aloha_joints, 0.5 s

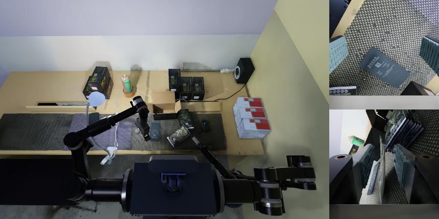R joints -73 22 -105 74 -52 35, 393 -179 85, 82 55 -13, 15 -44 -88, 26. L joints -2 67 -83 96 -97 -5, 404 200 144, 6 15 -99, 81 57 14, 84. Camera -106 18 1300, 53 2 -85, 1 -100 -2
[-0.029, 1.168, -1.451, 1.682, -1.686, -0.083, 1.00, -1.277, 0.385, -1.824, 1.284, -0.901, 0.613, 0.31]

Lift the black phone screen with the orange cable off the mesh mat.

[0.013, 1.230, -1.345, 1.691, -1.647, -0.237, 1.00, -1.299, 0.420, -1.792, 1.273, -0.940, 0.612, 0.31]
